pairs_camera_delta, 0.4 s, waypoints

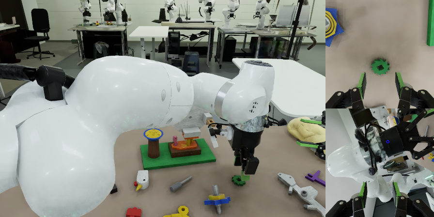R 347 57 553, -97 -13 21, -10 99 11, 51. L 245 194 711, 1 89 45, -3 -45 89, 58. Camera 541, 0 -89 -45

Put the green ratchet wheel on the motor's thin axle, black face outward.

R: position x=-1 y=-1 z=-1 rotation rx=+0.2 ry=+0.0 rz=+0.1 grip=-1 | L: position x=-2 y=+30 z=+15 rotation rx=+0.0 ry=+0.0 rz=+0.1 grip=-1
